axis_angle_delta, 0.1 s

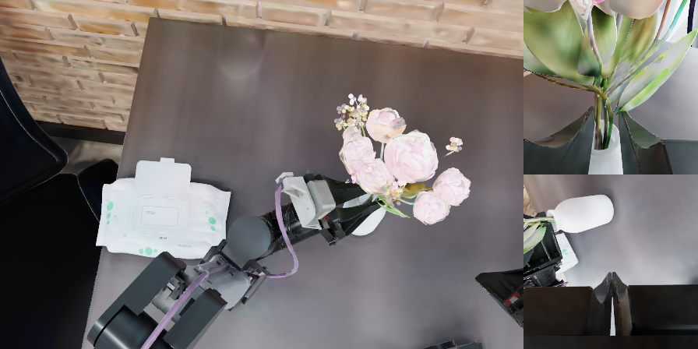R 118 -339 171, 72 18 -67, -54 -46 -71, 0. L 267 -223 151, 16 -95 25, -98 -14 10, 22. Camera 49 -11 1056, 30 -6 -95, -20 -98 0

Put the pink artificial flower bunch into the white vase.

right rotation: 0.91 -0.26 0.31 0.1
left position: -0.5 2.7 -0.3; rotation: 0.93 0.30 -0.20 2.0; gripper: 2.2
